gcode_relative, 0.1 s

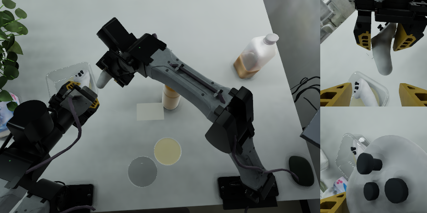R 377 138 151, 24 52 -82, -48 -67 -57, 48. L 286 197 197, 85 -36 -39, -52 -70 -48, 50. Camera 47 5 719, 34 -4 -94, -5 -100 3

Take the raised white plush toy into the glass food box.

T1 G91 G1 X0.3 Y-0.4 Z0.9 A0.0 B0.0 C0.0 S4.4
T2 G91 G1 X-0.2 Y0.2 Z-0.8 A0.0 B0.0 C0.0 S49.9
